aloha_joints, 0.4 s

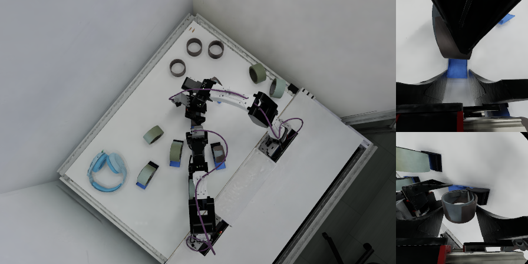R joints 11 124 98 -55 -35 -18, 383 -132 76, -2 59 -81, 53 -68 -50, 82. L joints -48 119 57 33 -1 0, 343 -72 25, 59 -64 -49, -73 -68 1, 55. Camera 292 -6 1184, 4 -6 -100, -78 -62 1
[-0.844, 2.085, 0.996, 0.570, -0.017, -0.009, 0.60, 0.186, 2.165, 1.704, -0.968, -0.618, -0.313, 0.89]

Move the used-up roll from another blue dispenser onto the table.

[-0.842, 2.083, 0.994, 0.568, -0.016, -0.009, 0.33, 0.135, 2.012, 1.490, -0.933, -0.631, -0.384, 0.85]
